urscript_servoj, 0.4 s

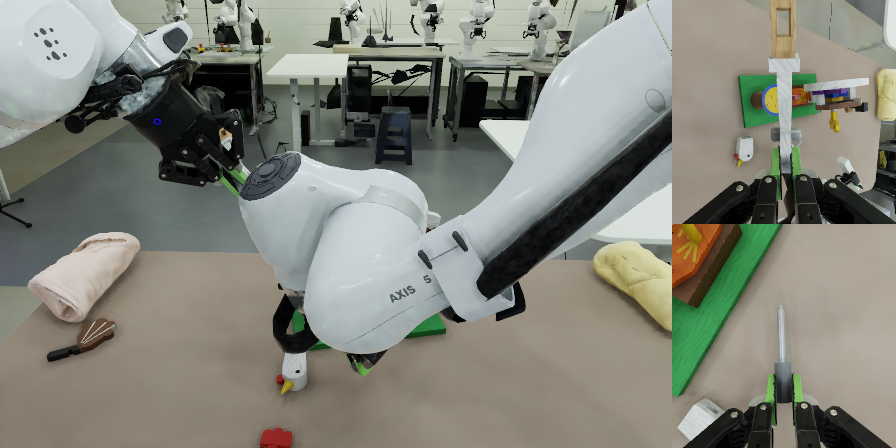R joints 12 14 44 -118 -37 117 124, 397 -13 66, 30 -30 -91, -72 -69 -1, 16. L joints -37 -27 14 -136 -19 141 -24, 481 161 302, 39 -48 -79, 11 -82 56, 11. Camera -112 2 541, 89 4 -45, 4 -100 0
servoj([0.2059, 0.2377, 0.7643, -2.0574, -0.6398, 2.0446, 2.1584]) # right
rq_move(209) # right
servoj([-0.6406, -0.4779, 0.2356, -2.3715, -0.3323, 2.4669, -0.4274]) # left
rq_move(224) # left

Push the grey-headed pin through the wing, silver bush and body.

servoj([0.1543, 0.1119, 0.7905, -2.1519, -0.5488, 2.1289, 2.0564]) # right
rq_move(255) # right
servoj([-0.6275, -0.4182, 0.2036, -2.2949, -0.3374, 2.4203, -0.5706]) # left
rq_move(255) # left
